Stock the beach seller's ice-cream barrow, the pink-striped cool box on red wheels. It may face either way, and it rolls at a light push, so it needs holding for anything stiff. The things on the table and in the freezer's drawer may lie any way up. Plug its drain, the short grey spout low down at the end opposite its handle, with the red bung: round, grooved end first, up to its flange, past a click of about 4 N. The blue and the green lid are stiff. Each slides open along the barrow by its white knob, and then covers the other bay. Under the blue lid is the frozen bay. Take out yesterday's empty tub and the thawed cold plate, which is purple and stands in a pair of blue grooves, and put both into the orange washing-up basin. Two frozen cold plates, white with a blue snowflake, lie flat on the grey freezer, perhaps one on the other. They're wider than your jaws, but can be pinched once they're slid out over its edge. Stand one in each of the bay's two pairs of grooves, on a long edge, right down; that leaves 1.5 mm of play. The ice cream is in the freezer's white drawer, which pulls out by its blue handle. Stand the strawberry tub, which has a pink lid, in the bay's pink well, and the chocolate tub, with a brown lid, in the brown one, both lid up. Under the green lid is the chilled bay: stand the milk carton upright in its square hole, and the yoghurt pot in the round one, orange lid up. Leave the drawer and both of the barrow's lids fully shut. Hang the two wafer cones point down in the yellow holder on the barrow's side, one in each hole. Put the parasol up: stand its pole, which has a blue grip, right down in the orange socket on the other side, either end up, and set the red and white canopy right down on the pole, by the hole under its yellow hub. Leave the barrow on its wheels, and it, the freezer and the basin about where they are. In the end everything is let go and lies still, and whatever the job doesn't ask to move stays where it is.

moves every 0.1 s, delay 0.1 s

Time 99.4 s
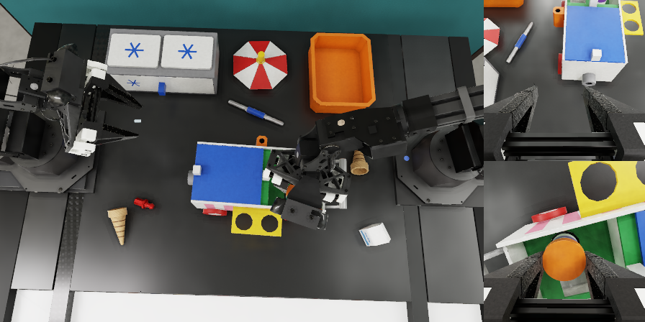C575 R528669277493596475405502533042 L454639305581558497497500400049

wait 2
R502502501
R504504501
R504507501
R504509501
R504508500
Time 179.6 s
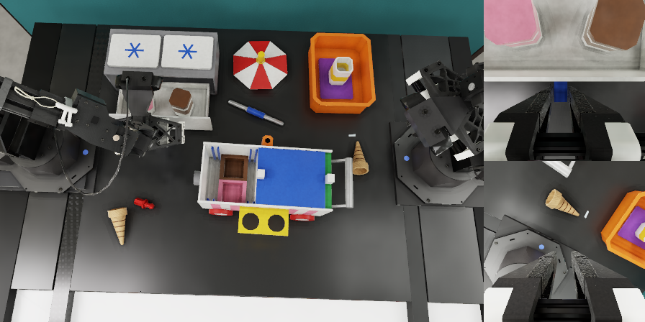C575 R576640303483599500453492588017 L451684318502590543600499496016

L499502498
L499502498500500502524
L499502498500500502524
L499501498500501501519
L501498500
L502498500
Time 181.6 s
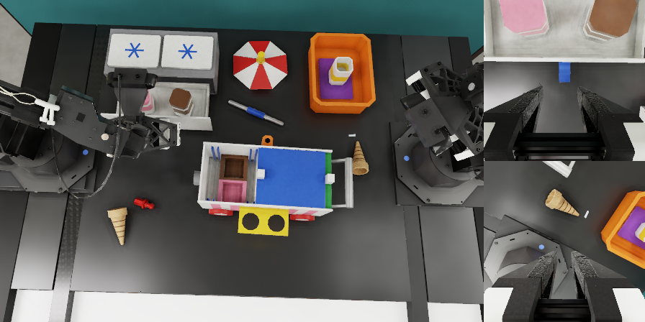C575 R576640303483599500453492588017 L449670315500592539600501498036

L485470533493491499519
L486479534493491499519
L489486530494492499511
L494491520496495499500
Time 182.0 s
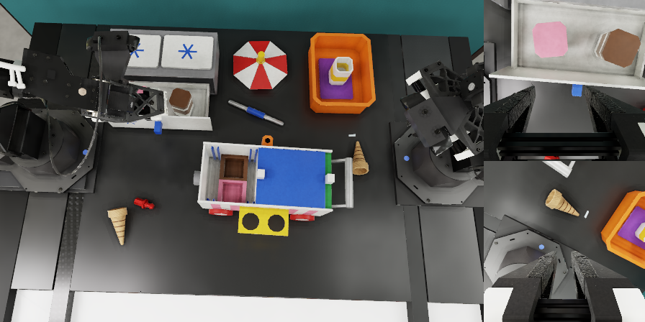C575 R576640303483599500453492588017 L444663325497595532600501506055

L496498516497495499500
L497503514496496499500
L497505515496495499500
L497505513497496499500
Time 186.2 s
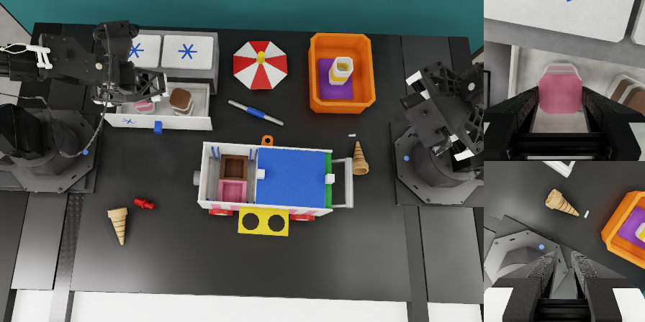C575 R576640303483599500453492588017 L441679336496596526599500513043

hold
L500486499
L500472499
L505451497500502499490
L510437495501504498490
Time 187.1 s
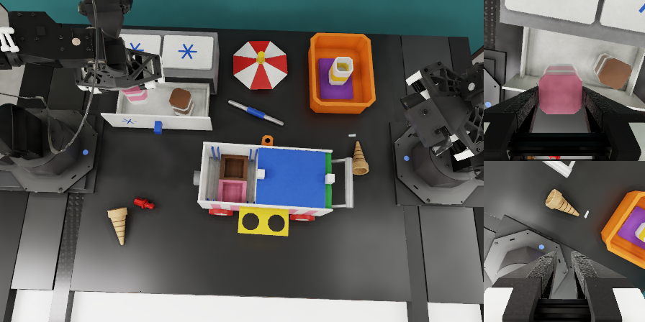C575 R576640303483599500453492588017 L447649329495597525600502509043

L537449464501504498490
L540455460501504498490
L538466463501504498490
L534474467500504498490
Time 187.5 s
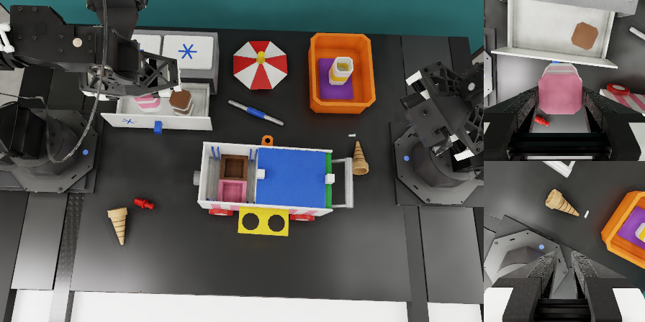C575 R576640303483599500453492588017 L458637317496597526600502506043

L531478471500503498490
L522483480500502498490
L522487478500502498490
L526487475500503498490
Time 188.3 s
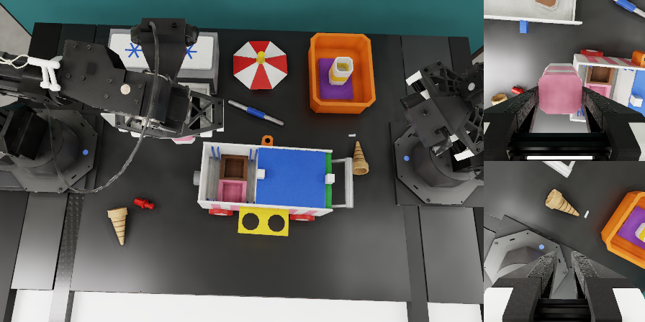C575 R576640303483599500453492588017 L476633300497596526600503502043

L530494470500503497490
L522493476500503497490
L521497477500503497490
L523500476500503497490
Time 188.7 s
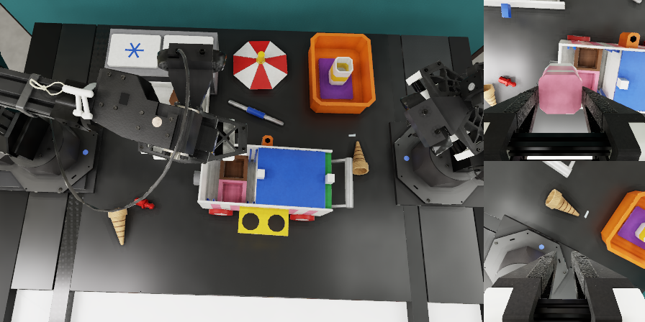C575 R576640303483599500453492588017 L485635291497596527600503499043

L527504472500503497490
L520499478500503497490
L517505482499503497490
L516513484499503496490
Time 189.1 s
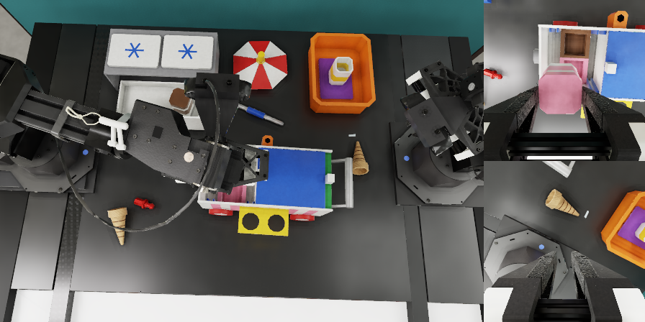C575 R576640303483599500453492588017 L490639284497596527600504496043

L517518484499503496490
L511523487499503496490
L504528492500503498490
L501518497
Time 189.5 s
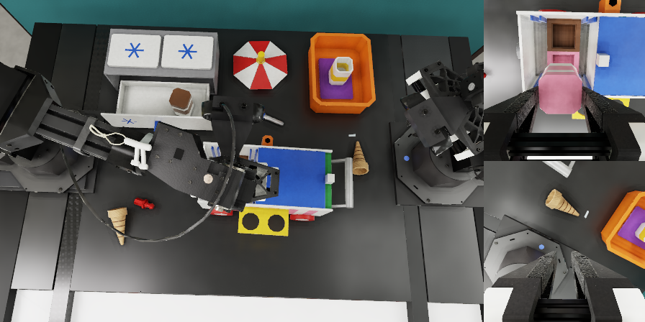C575 R576640303483599500453492588017 L495651281499596526600502494043

L500516499
L500515499
L500514499
L500510499
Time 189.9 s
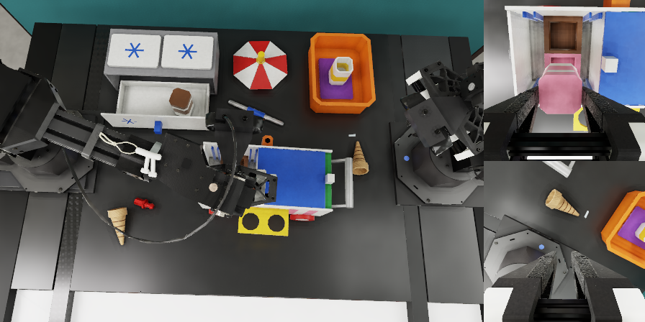C575 R576640303483599500453492588017 L495658281499596527600503493043

L501506499
L500505499
L500503499
L501501499
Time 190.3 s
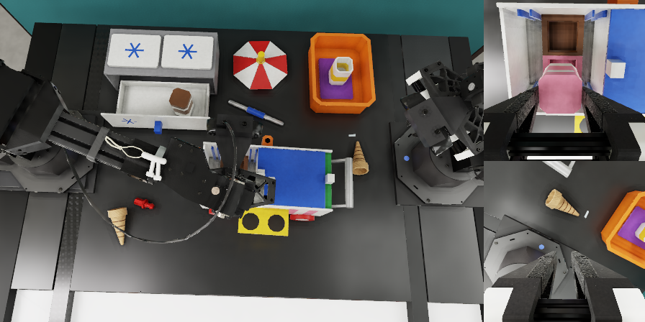C575 R576640303483599500453492588017 L495662281499596527600503493043

L501501499
L500501499
L500500499
L500497499
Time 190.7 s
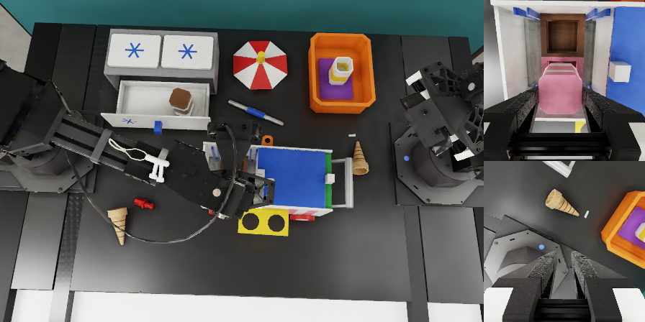C575 R576640303483599500453492588017 L495666281499596526600503493043

L501495499
L501493499
L500493499
L501492499
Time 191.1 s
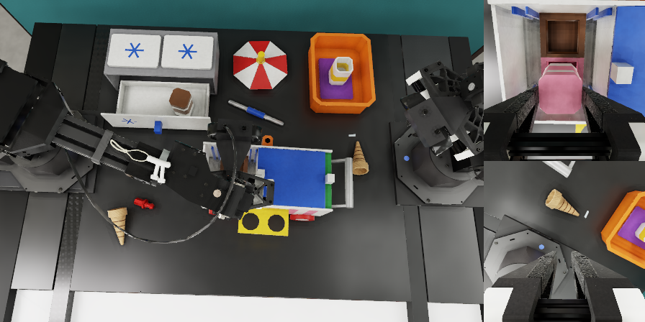C575 R576640303483599500453492588017 L495666281499596527600503493043

L501492499
L501492499
L501492499
L501493500
L500493500
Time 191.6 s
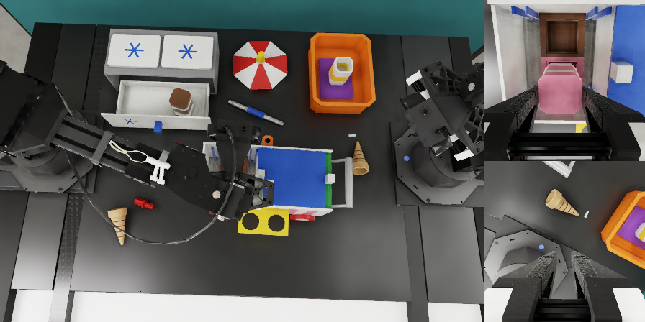C575 R576640303483599500453492588017 L495665280500596527600502493043

L500495500
L500497500
hold
hold
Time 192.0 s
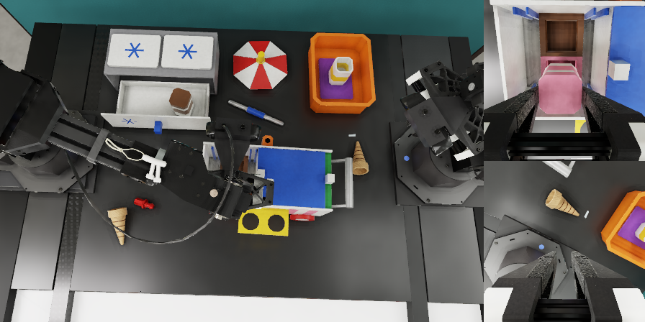C575 R576640303483599500453492588017 L495664280501596527600501493043

hold
L500503500
L500506499
L500508499
L500508499
L499507500
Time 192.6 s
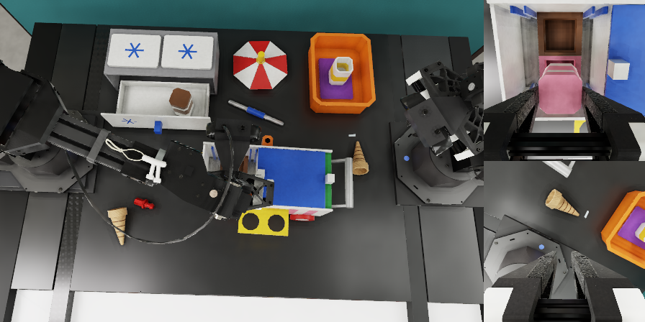C575 R576640303483599500453492588017 L495665280502597526600500492043

L499506500
L499506501
L499505501
L499506500
L499505501
L499504501
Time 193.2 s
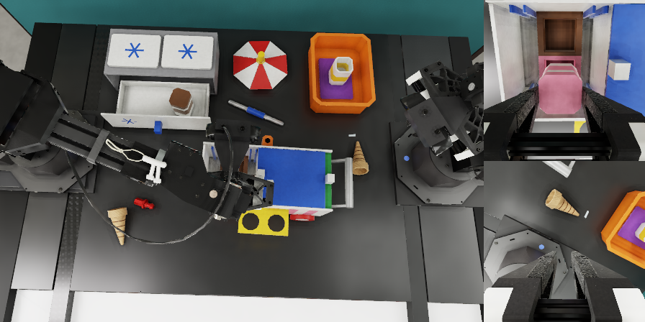C575 R576640303483599500453492588017 L495666280502597526600500493043

L499504500
L500504500
L500502500
hold
hold
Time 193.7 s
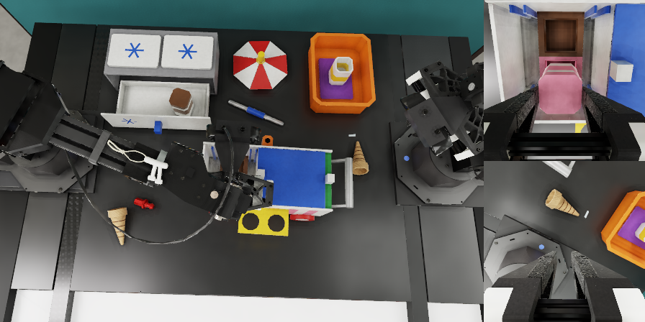C575 R576640303483599500453492588017 L495666280501596526600501493043

hold
L500504500
L500507500
L500509500
L500510500
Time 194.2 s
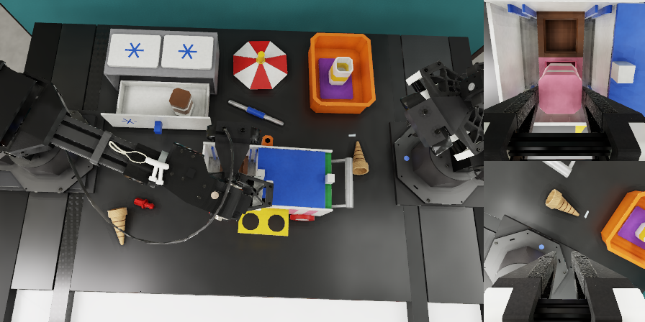C575 R576640303483599500453492588017 L495669280501596527600501493043

L500508500
L500507500
L500507500
L499507500
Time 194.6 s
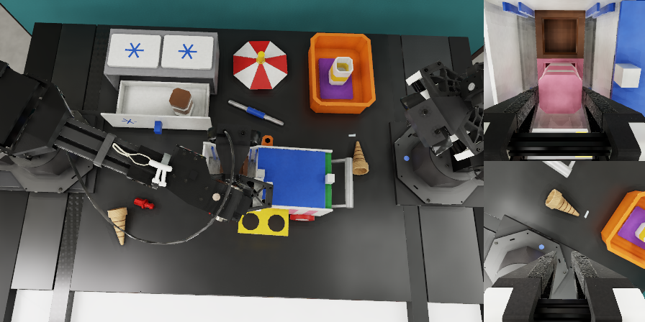C575 R576640303483599500453492588017 L495671280501596527600501493043

L499504500
hold
hold
hold
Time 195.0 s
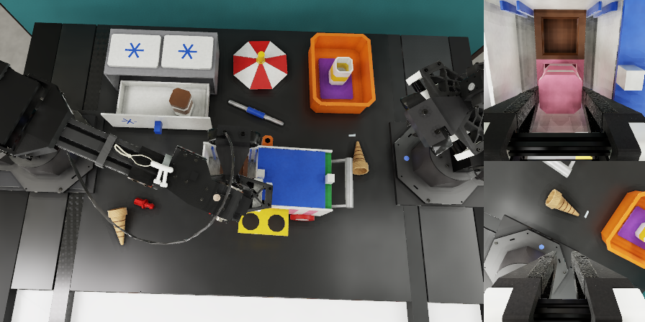C575 R576640303483599500453492588017 L495672280501596526600501493043

L500500500500500500514
L500500500500500500506
L500500500500500500505
hold
hold
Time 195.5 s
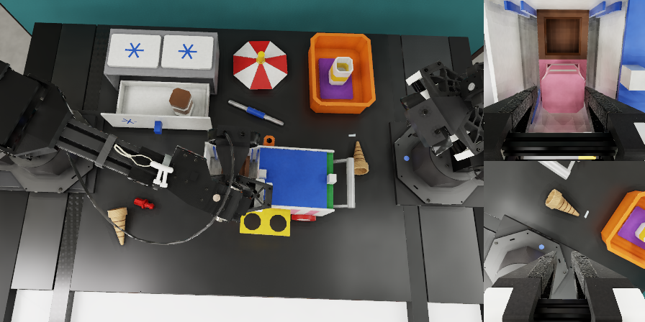C575 R576640303483599500453492588017 L495672280501596527600501492049

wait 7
L501498499499500499500
L503497499
L502485496
L501473493
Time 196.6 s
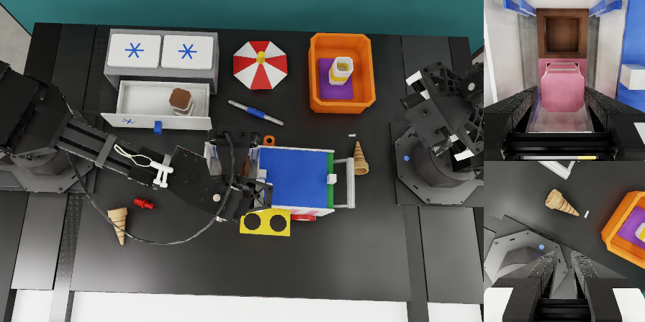C575 R576640303483599500453492588017 L495671280501597526600501493049

L501460489
L501451487
L495454500496503498500
L488461514494506499500
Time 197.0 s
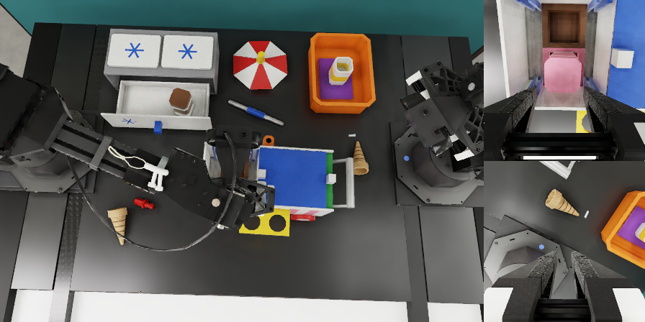C575 R576640303483599500453492588017 L494661277499597526600503492049

L484471529493506499500
L482481540494503499500
L482486541495502499500
L482490540496503499506
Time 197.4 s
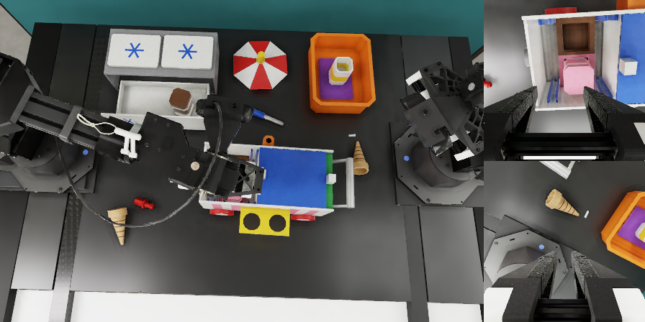C575 R576640303483599500453492588017 L487654289500598518599503485050

L481493539496503499506
L482495538496503499500
L482497540497502499500
L481499540497502499500
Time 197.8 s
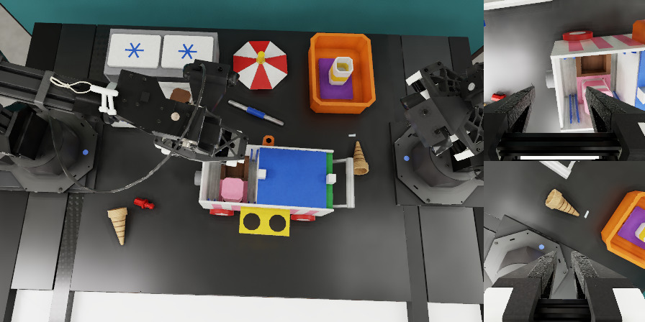C575 R576640303483599500453492588017 L481654300500599515598503482054

L482500539497502499500
L482502539497502499500
L482503539496502499500
L482504539497503499500
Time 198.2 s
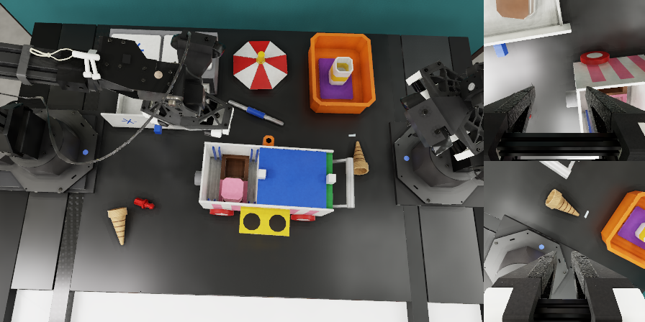C575 R576640303483599500453492588017 L474655314500599510597502478054

L482506539497502499500
L482509538496503500500
L484510536496503500500
L490506525
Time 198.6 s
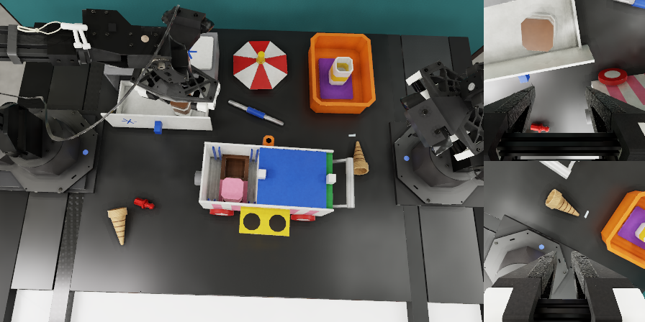C575 R576640303483599500453492588017 L468659327499600506597502474054

L492508519498501499500
L493510515497502499500
L493511515497503499500
L494510516497502500500
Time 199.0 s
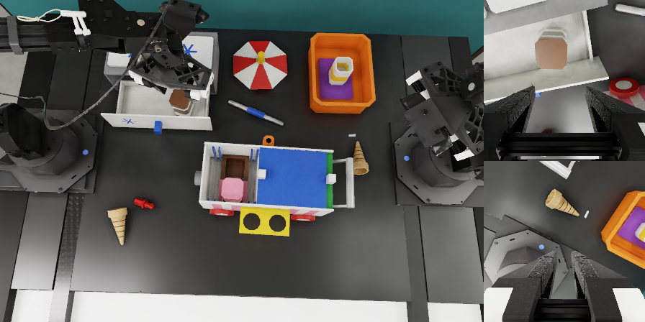C575 R576640303483599500453492588017 L466662331500600502596501471054

L496508512
L497509507
L499511504
L500511502
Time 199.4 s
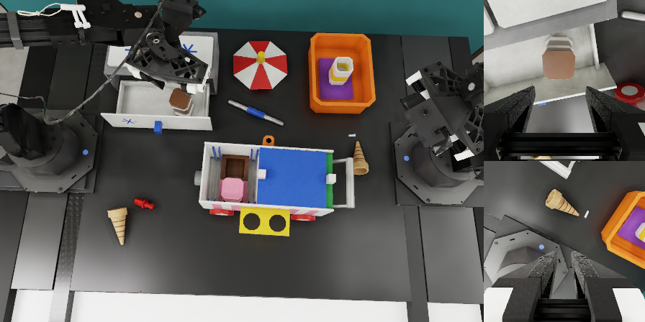C575 R576640303483599500453492588017 L465664333500600501596500471054

L500512503499501501500
L500511503
L500510503
L499507503
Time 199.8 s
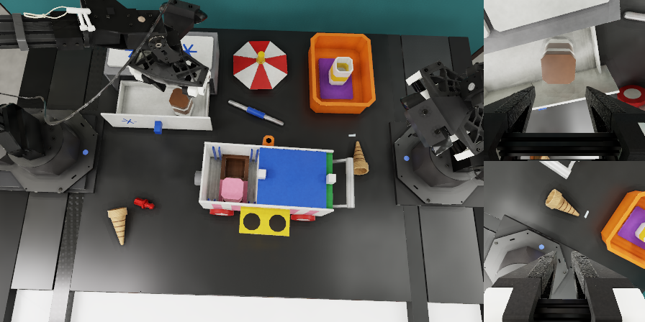C575 R576640303483599500453492588017 L465667333500600501595500470054

L500504502
L500503503
L500503503
L499503503
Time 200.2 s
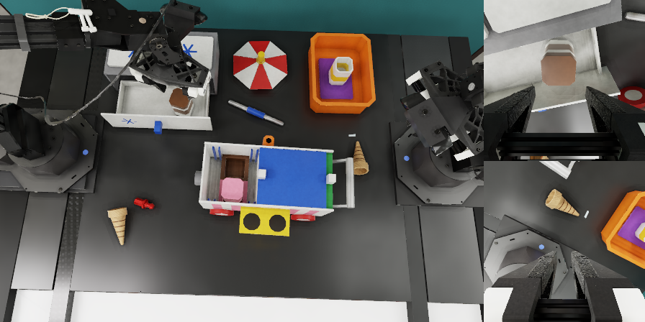C575 R576640303483599500453492588017 L465668333500600501595500470054

L500502502
hold
hold
hold
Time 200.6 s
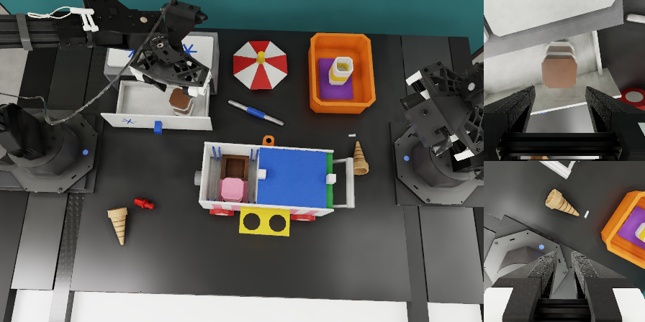C575 R576640303483599500453492588017 L465668334500600501595500470054

hold
L500509500
L500516500
L500515501
L499514501
L500512501
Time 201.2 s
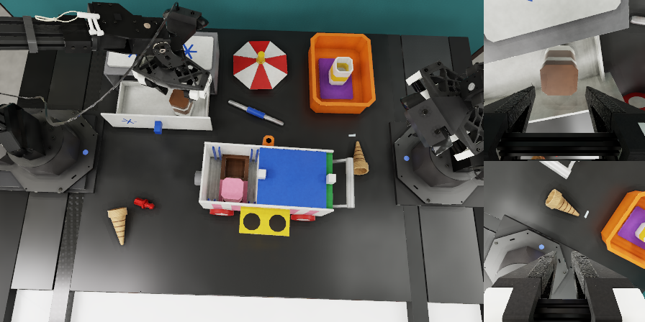C575 R576640303483599500453492588017 L465673334500600501595500470054

L500512500
L499510500
L500509500
L500509500
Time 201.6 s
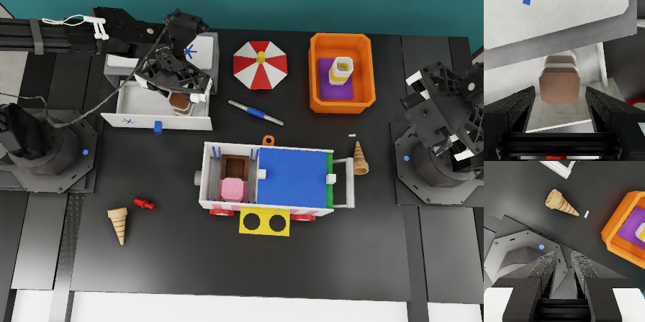C575 R576640303483599500453492588017 L465676334500600501595500470054

L500509500
L500508500
L499504500
hold
